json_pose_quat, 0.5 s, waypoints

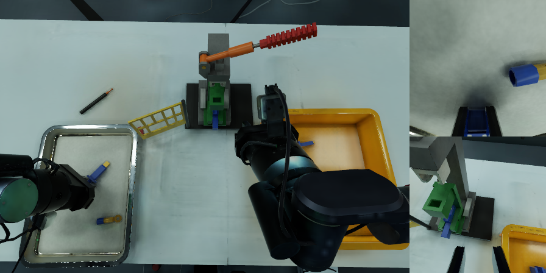R 301 -97 158, 75 12 -65, 17 -99 1, 31. L 183 317 21, 17 -12 -98, 59 81 0, 20. Camera 139 14 612, 29 0 -96, 1 -100 1
{"right": {"position": [0.301, -0.097, 0.158], "rotation": [0.032, -0.904, -0.079, -0.419], "gripper": 0.031}, "left": {"position": [0.183, 0.317, 0.021], "rotation": [0.102, 0.306, 0.946, -0.033], "gripper": 0.020}}

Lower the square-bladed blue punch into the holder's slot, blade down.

{"right": {"rotation": [0.031, -0.904, -0.075, -0.421], "gripper": 0.032}, "left": {"position": [0.185, 0.315, 0.032], "rotation": [0.101, 0.312, 0.944, -0.035], "gripper": 0.000}}
